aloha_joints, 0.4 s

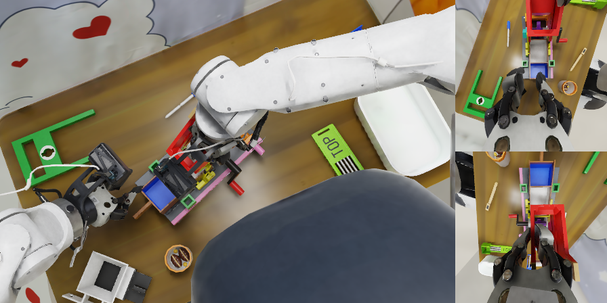R joints 24 -67 -25 -101 -5 -32 52, 356 -6 213, -5 25 -97, 94 33 4, 8. L joints 7 -18 10 -117 25 -23 -22, 364 148 198, 23 -67 -71, -94 -33 0, 22. Camera 179 25 1030, 20 -9 -98, -42 -91 0
[0.126, -0.309, 0.167, -2.039, 0.430, -0.394, -0.384, 0.18, 0.413, -1.164, -0.444, -1.763, -0.092, -0.562, 0.902, 0.06]

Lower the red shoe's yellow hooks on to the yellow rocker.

[0.126, -0.309, 0.167, -2.039, 0.430, -0.394, -0.384, 0.19, 0.384, -1.150, -0.430, -1.760, -0.115, -0.569, 0.841, 0.00]
